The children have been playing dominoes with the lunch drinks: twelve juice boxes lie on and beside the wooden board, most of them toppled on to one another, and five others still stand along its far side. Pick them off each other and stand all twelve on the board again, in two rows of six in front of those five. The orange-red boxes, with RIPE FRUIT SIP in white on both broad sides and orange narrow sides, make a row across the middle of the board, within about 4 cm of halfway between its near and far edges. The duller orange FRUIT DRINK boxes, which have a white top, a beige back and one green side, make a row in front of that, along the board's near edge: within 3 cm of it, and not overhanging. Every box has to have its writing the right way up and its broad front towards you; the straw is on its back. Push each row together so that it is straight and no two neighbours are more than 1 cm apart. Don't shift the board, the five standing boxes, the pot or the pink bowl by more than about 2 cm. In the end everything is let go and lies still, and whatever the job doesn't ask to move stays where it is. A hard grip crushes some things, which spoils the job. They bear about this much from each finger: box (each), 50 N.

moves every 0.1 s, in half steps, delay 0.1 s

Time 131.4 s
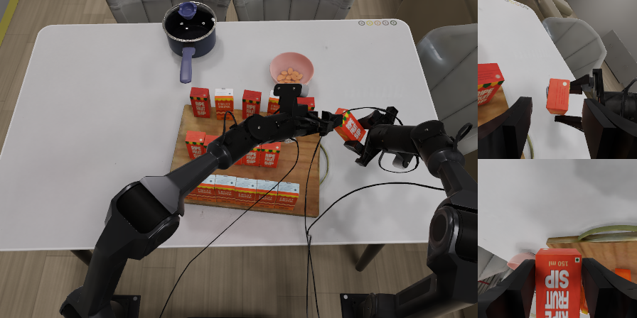C565 R569690357466580549448527419047 L549671356580543542560439448053

hold
L514508501
L529516503500502497500
L551526516505504494500
L567530526509504492500
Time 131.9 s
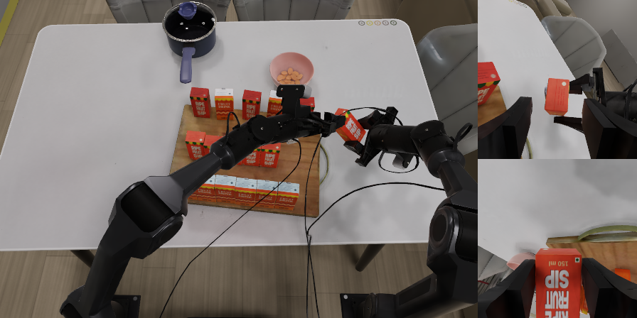C565 R569690357466580549448527419047 L552673356581542542559439447053

L561522529510504490500
L549512525508502491500
L527496517506500492494
L514486511505498494494
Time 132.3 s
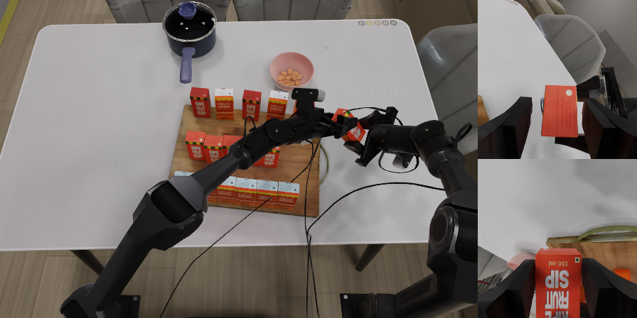C565 R569690357466580549448527419047 L561680360583538541556439443052

L506482505504498495489
L502480504503498497489
L501480506503498497489
L501482506503498497489
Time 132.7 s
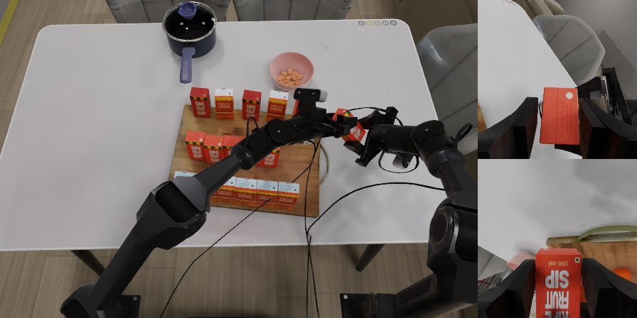C565 R569690357466580549448527419047 L563680360583537541555439443037

L499486504503498497489
L500490503501498498489
R500498497500500500526 L499492504501498498489
R501496496500500500526 L499492504501498498489
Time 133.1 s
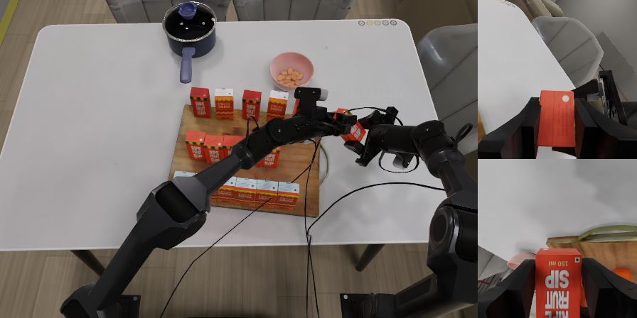C565 R569690357466580550447527419052 L563679360584536541555439443029

R511484486503504497515 L497484500507504501494
R520472475507506495500 L497474495512510504494
R511472468510490482500 L487470481529528516494
R498480468511472470500 L478464470543546527505
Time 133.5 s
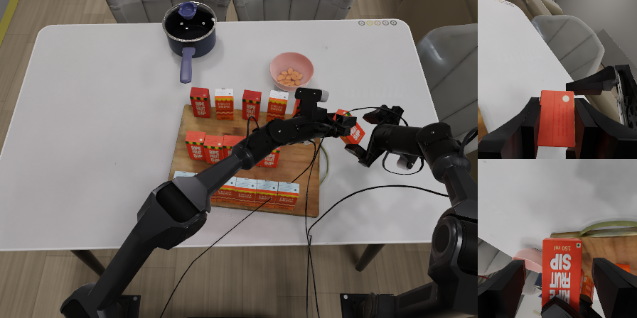C565 R570685355467578553447531421071 L563680359584537540554442439030

R482486465515444450500 L467464455558564537500
R469490462518426437500 L455470448566572543500
R462490461520412428500 L441478442567578544500
R466490462521408424500 L432484437566582546500
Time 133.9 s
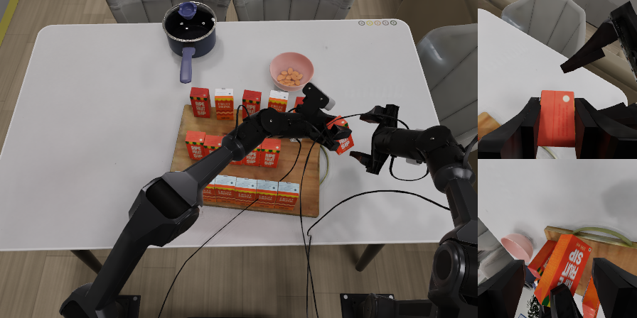C565 R566679349471580552482549415071 L558679352586547521535475410030

R475490467521414427500 L419500442556578543500
R481492472521420430500 L411516448544574541500
R491498482514442447500 L412546465519550534500
R498504493509462464500 L416574476496530527500
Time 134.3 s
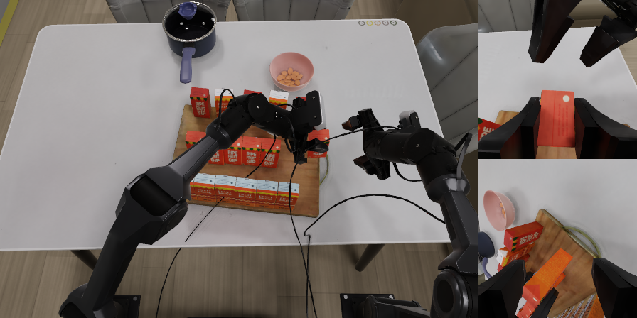C565 R560675342477583550540555427071 L545680343577564501493510401030

R503508503505484481500 L449562487485510516500
R507508511505496491500 L475542493483500505500
R507508513502500494500 L493520492486496499500
R507510513502500494500 L499516489487498497500
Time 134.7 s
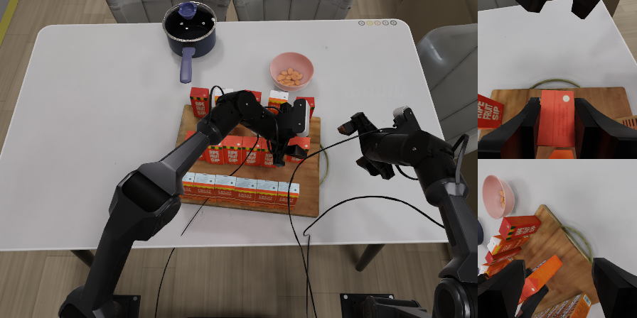C565 R559675341478584549552553433071 L536687343570571496485509401030

R507510513502500494500 L502508488488498498500
R507510513502500494500 L503506490490498497500
R507510513502500494500 L503504490488498496500
R507510513502500494500 L502504491490498497500
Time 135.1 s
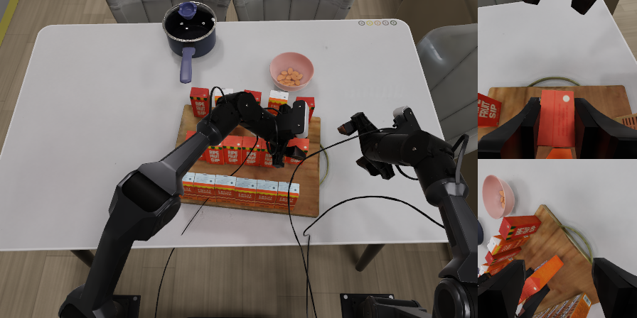C565 R559675341478584549552553433071 L536688343570572495486508401030

R506508512 L502504491490498497500
R506508512 L501506493491500498500
R504504508 L499504494
R503500505 L499504494
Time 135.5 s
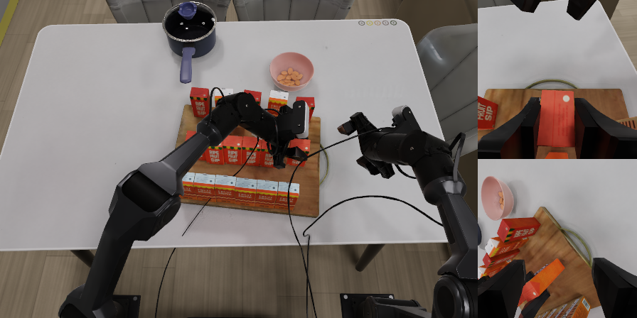C565 R560676342480584550553552433071 L537688342571570494486505401030

L498506496
L498506499
hold
hold
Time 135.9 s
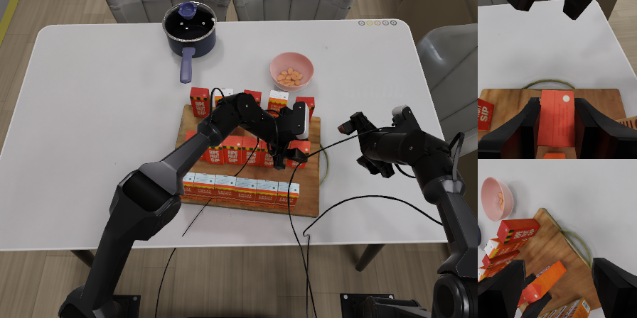C565 R560676342480584550553552433071 L537689341571570492486504401030

hold
L500496503
L502496501
L502496501
hold
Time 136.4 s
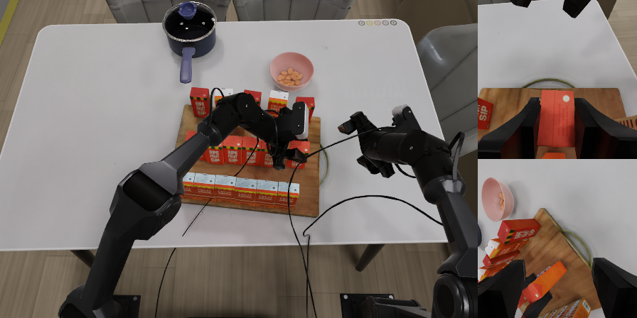C565 R560676342480584550553552433071 L537689341571570492486503401030

hold
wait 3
L490502502499498502500
L479506504497496503500
L468512505496496505500
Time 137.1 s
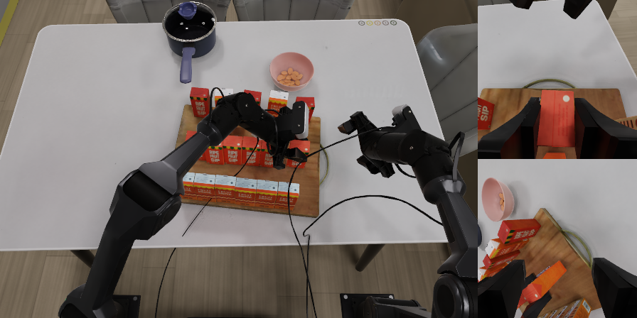C565 R560676342480584550553552433071 L536689342571570492486503401030

L461516504495496506500
L472516503496498505500
L482518500
L488518498
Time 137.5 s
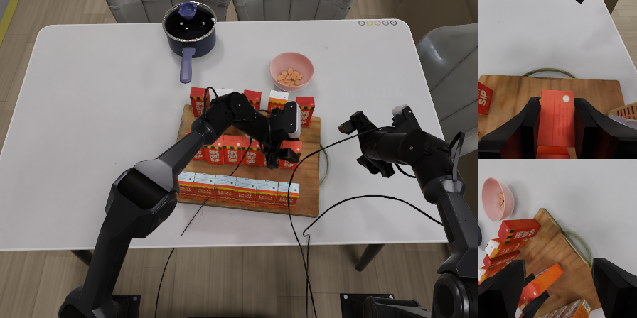C565 R560676342480584550553552433071 L532691342569572492488500401030

L490516497
L488512498499500504524
L488506498499500504524
L479484501503498503514
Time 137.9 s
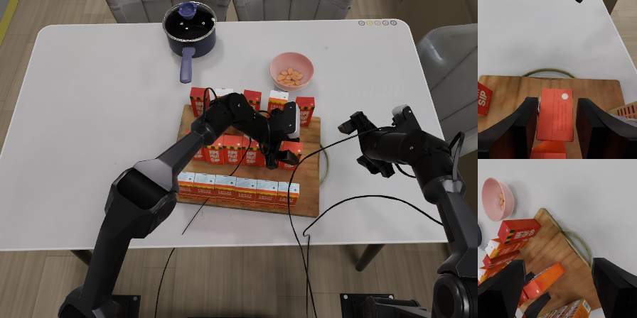C565 R560676342480584550553552433071 L532691342570571492488500401046

L469460503506494502500
L447444514506482505500
L430442523505472509500
L394444535501454514500
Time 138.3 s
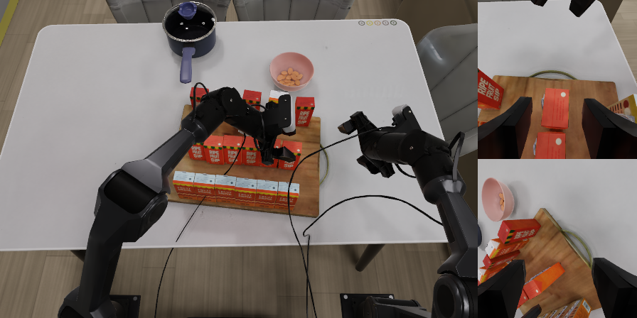C565 R560676342480584550553552433071 L528683343571571497493502400053

L365446542498438519500
L339458539494426521500
L324472532491420521500
L327496519491422521500
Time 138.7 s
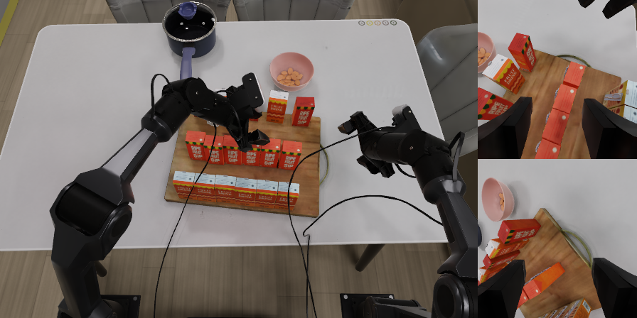C565 R560676342480584550553552433071 L507670348563576517526501403053

L335516513489426520500
L384530503490448515500
L426534499491468514500
L461534504497486510500
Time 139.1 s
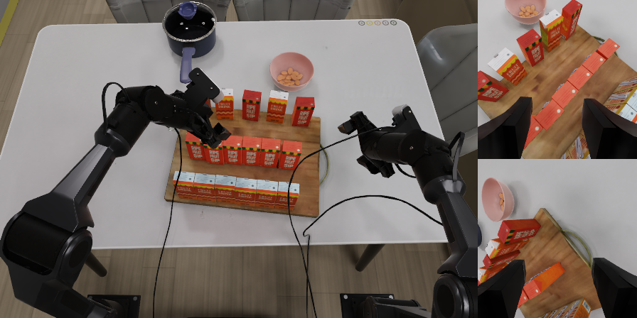C565 R560676342480584550553552433071 L484667348548582532559496420053

L478532508500494510500
L484532510501498511500
L487530513502498510500
L487530513502500510500
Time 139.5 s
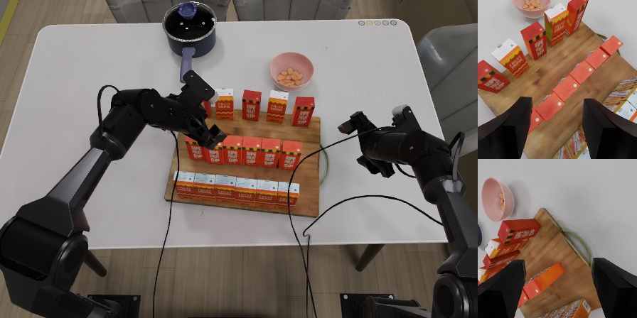C565 R560676342480584550553552433071 L483667347547582532562495422053

L487530513502500510500
L488526511502500510500
L492522509501500506500
L495516506
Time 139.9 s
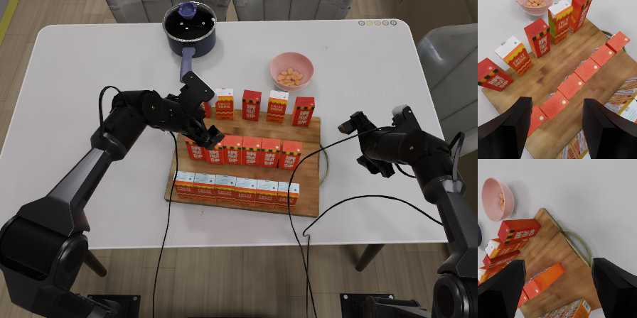C565 R560676342480584550553552433071 L481669348544583533562498422053

L497510503
L500504500
hold
hold
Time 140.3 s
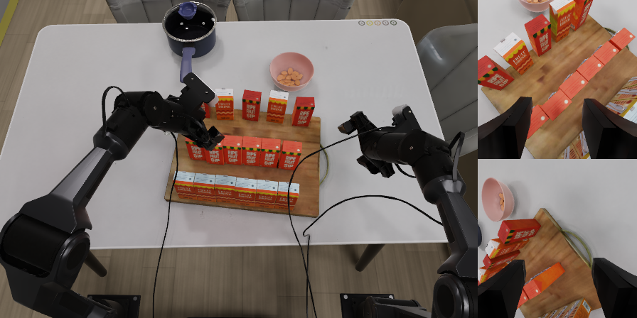C565 R560676342480584550553552433071 L481671348544584533562498422053

hold
hold
hold
hold
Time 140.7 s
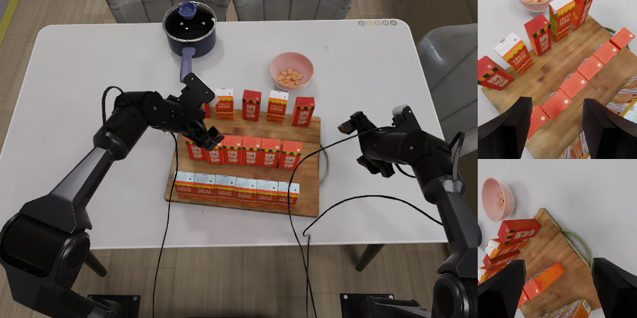C565 R560676342480584550553552433071 L481671348544584533562498422053

hold
hold
hold
hold
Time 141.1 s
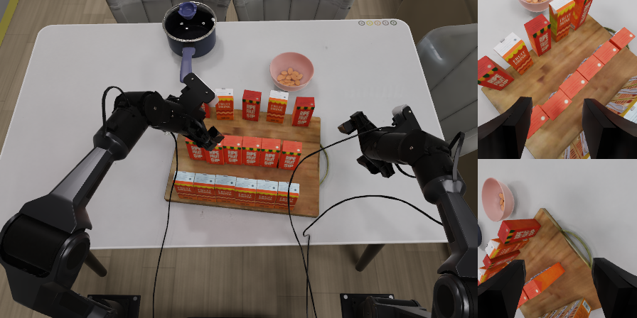C565 R560676342480584550553552433071 L481671348544584533562498422053

hold
hold
hold
hold
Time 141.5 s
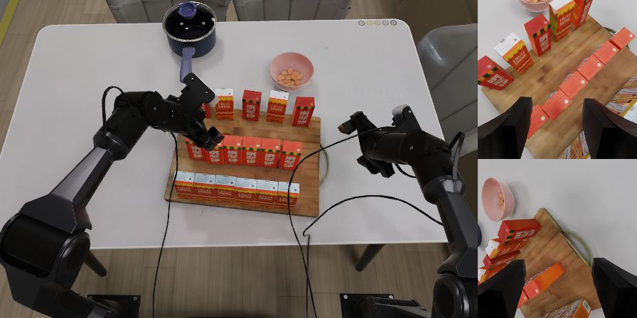C565 R560676342480584550553552433071 L481671348544584533562498422053

done
